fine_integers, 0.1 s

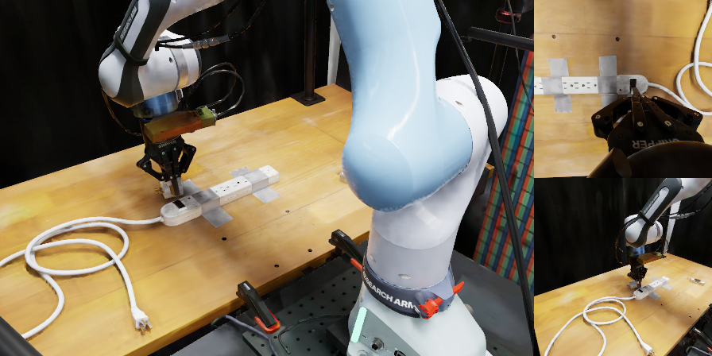R 529 92 63, -25 0 -97, 0 100 0, 0. Camera -348 492 726, 67 -49 -56, -59 -81 0
52852,9173,6258,55,-28924,36,41

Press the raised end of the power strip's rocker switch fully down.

52925,9180,5837,72,-28923,48,5
